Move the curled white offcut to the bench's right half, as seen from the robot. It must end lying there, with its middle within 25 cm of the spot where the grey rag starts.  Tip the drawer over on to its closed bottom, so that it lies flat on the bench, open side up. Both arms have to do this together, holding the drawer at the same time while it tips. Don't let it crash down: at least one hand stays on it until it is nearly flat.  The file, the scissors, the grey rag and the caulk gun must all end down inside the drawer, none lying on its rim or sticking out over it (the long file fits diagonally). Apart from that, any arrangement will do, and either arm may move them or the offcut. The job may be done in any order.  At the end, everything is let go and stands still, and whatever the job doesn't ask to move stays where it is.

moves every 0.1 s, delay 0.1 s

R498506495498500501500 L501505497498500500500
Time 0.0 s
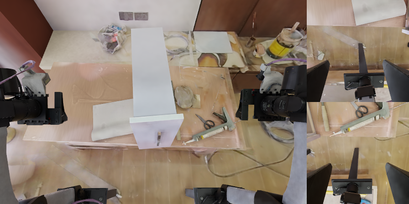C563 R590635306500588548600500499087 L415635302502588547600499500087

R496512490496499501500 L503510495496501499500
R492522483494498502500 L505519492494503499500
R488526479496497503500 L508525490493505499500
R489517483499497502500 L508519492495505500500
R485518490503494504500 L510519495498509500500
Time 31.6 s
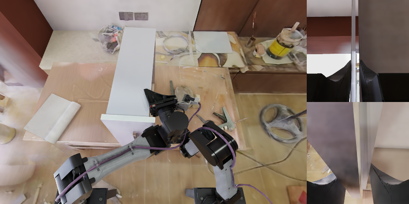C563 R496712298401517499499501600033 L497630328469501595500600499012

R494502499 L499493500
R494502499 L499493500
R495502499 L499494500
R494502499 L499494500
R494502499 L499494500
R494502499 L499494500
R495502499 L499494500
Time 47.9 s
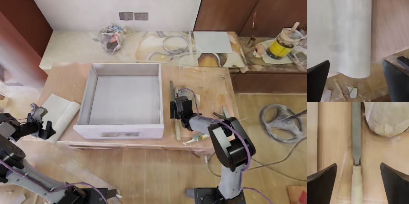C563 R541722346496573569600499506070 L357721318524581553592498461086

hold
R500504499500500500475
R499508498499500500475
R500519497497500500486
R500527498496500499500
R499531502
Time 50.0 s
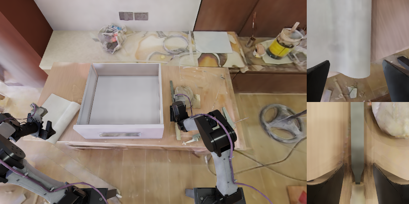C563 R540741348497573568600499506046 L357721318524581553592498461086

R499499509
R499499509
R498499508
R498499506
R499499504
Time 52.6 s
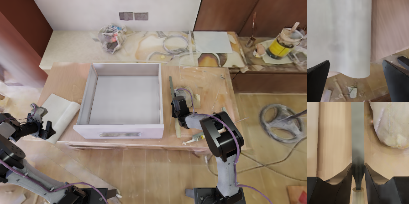C563 R539730350494573568600501507019 L357722318524581553592498461086

R500456508505501500490
R500458510506501500490
R499462511506501500490
R498462513507501501490
R497460516509501502490
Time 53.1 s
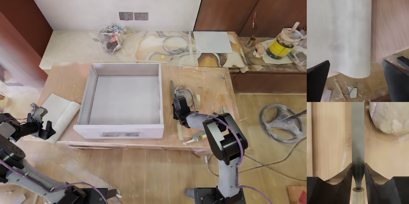C563 R541730346497579562600499507019 L357722318524581553592498461086

R496459519511501502490
R496458520511501502490
R496459520511501502490
R496459520511501502490
R496459519511501502490
R496462518510501502490
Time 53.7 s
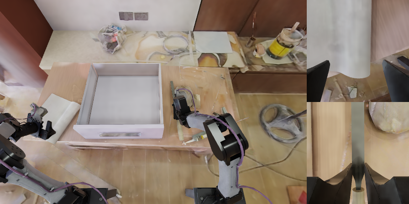C563 R540727347496577564600499507019 L357722318524581553592498461086

R498471515508501501490
R499483510505501500490
R500494504
hold
hold
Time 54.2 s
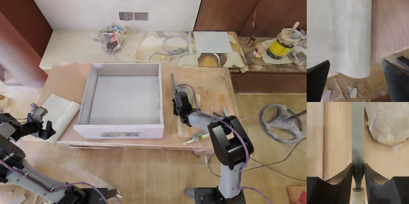C563 R540719350496572569600500506019 L357722318524581553592498461086

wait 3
R497493505502499501490
R495485510504499502490
R490468520507499504490
R486453527509499506490
R482441530509499508490
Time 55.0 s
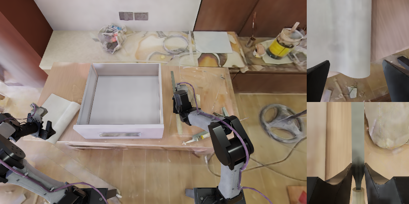C563 R538714355495569572600501506019 L357722318524581553592498461086

R478436529508498510490
R474438524505497512490
R471441519502496513490
R465453512498494513490
R460462507496492513490
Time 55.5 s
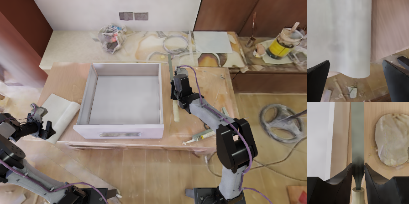C563 R531690365487565575599511507019 L357722318524581553592498461086

R452480503495490512490
R445499498493488510490
R453518495491489507490
R454532497492488504490
R454535502494487503490
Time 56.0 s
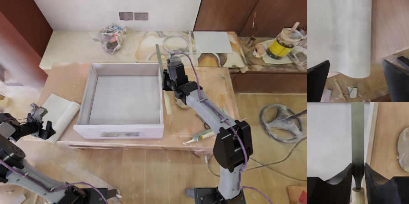C563 R515678366473563572596521518019 L357722318524581553592498461086

R454530505496487502490
R451523508500486503490
R450517510503484503490
R450516512504483502490
R462518507502486501490
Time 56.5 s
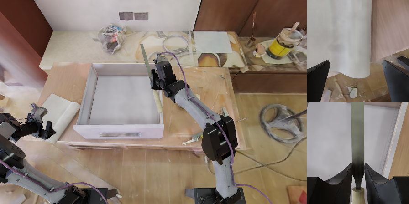C563 R499679371461558571592524531019 L357722318524581553592498461086

R461521506502486500490
R457523506503485500490
R453524507504484500490
R452534498502481498490
R452542491500480496490
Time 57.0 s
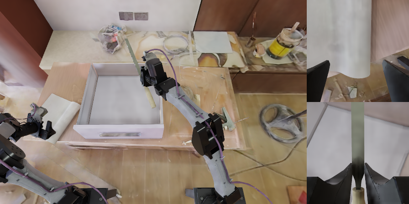C563 R485679375450551570587522545019 L357722318524581553592498461086

R461542489499482496490
R469549482496483494490
R475554477494483492490
R477557474493483491490
R481549478494486493490
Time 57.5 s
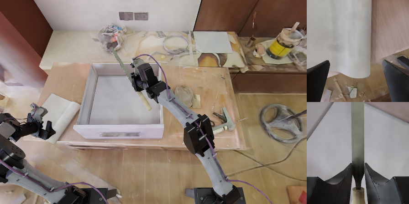C563 R475689371443555561580517558019 L357722318524581553592498461086

R480551477495486492490
R479554475496485492490
R479560472495484490490
R480568469494484489490
R482573468494483488490
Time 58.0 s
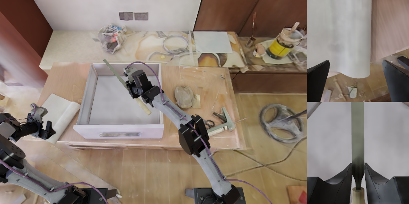C563 R470700364442561553573510568019 L357722318524581553592498461086

R485570470494484488490
R491570472494485489490
R495568475494487490490
R498563477494488491490
R499555479494490492490
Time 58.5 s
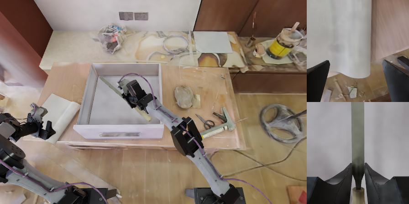C563 R467717357444570545565503576019 L357722318524581553592498461086

R499553481494491494490
R499551482495492495490
R499548484495493496490
R499547484495494496490
R500547482494494496490
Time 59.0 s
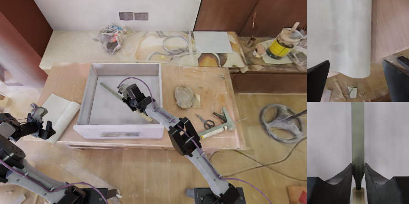C563 R468724356445572543562500578019 L357722318524581553592498461086

R500545482494494496490
R499542485495495497490
R497540488496495499490
R496539489497495499490
R496536488496495499490
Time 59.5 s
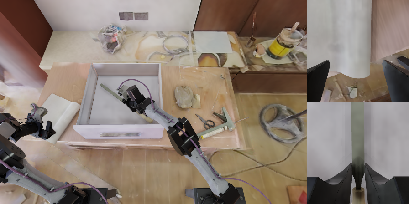C563 R467727357444571544561499579019 L357722318524581553592498461086

R497534487496496499490
R497532487496496499490
R498531486496496499490
R500533484494496497490
R500534483494496497490
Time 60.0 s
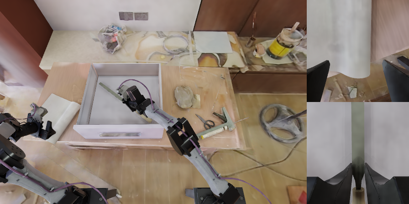C563 R466727358443568546561498579019 L357722318524581553592498461086

R501534483494496497490
R500531484494496497490
R501525487495496498490
R501515491496497499490
R501506496
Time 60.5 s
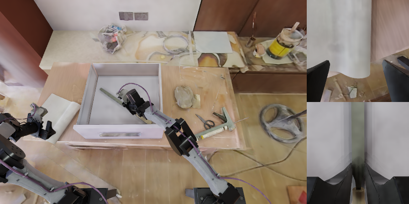C563 R466734354444572541559500581019 L357722318524581553592498461086

R501503498
R502503498
R502503499
R502503499
R502503499
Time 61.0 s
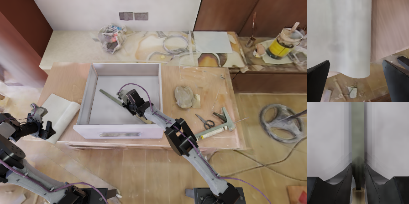C563 R466734354443572540558501582019 L357722318524581553592498461086

R502503499
R502502499
R501502499
R501502499
R501502499
R501502499
R501502499
R501502499500501499526
R501502500500501499526
R501502500500501500521
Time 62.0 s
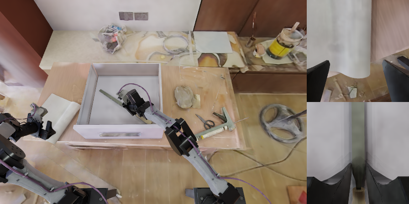C563 R466734354443572539558501582043 L357722318524581553592498461086

hold
R501502500
R501502500
R501502500
R501498501
R500493502501501500500
R500482502
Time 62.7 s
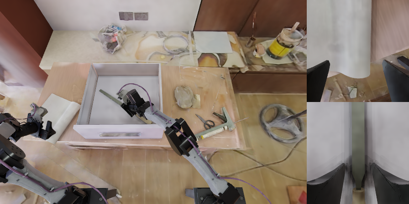C563 R466734354442572539558501582043 L357722318524581553592498461086

R501472501502501501500
R508461494501502499500
R514450489500502499500
R518436491502506500500
R519424495505510502500
R520414503509517504500
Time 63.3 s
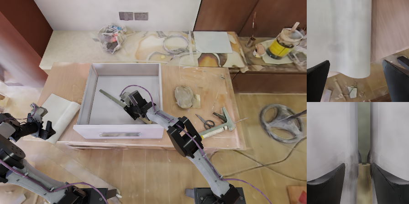C563 R474728345448578535560504580043 L357722318524581553592498461086

R512428510510514505500
R514430512510517506500
R521433510510521506500
R528426508510525506500
R530418510511527506500
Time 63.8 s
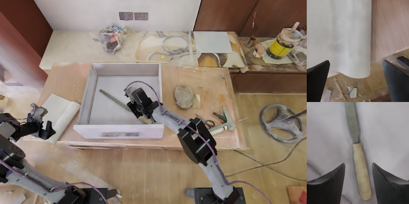C563 R482711344456575549574500567043 L357722318524581553592498461086

R520430512511521506500
R524436509510522505500
R533451502506523503500
R541456498505524501500
R535456500506521502500
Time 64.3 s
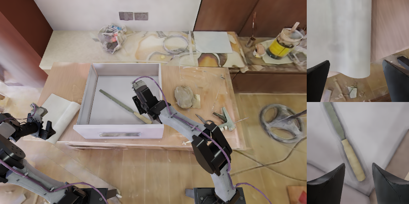C563 R492697343469572562588498547043 L357722318524581553592498461086

R538460500506521502500
R543466498506522501500
R546471497505522501500
R548473498506522501500
R549473498507523502500
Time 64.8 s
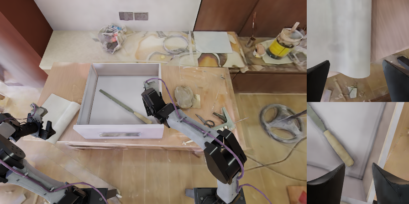C563 R506693339485573567596495527043 L357722318524581553592498461086

R547474499508522501500
R547473500509522502500
R549473500510523502500
R545473501510521503500
R545474502510522503500
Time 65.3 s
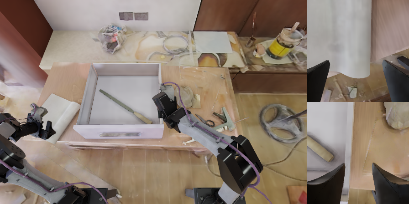C563 R524693335503572569600493504043 L357722318524581553592498461086

R545477500510522502500
R543479499510521502500
R544484498509521501500
R544487497508521500500
R544490496508520500500
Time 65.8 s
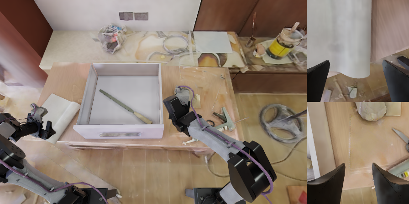C563 R539694332519570568598492481043 L357722318524581553592498461086

R543494495508520499500
R542497494508521499500
R541498495508521499500
R541499496509521499500
R542500497510522499500
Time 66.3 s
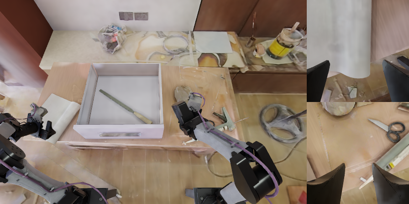C563 R555702326536570562591488461043 L357722318524581553592498461086

R540499498510521498500
R540501497510521498500
R541504497510521497500
R539506496508520497500
R540509495507521497500
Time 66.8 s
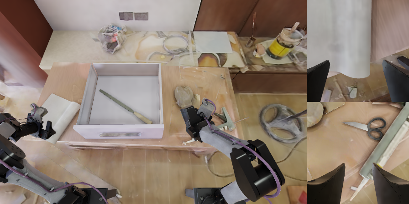C563 R569708323550567555579490440043 L357722318524581553592498461086

R541513494507522496500
R540513494506521496500
R540513493507521496500
R539511494507520496500
R537510494507519496500
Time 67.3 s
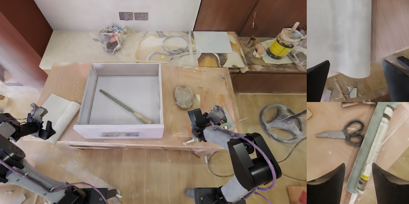C563 R583717319563565543563491423043 L357722318524581553592498461086

R527504498506514496500
R523501500507512496500
R522500502507512496500
R523501500506512496500
R521500500506511496500
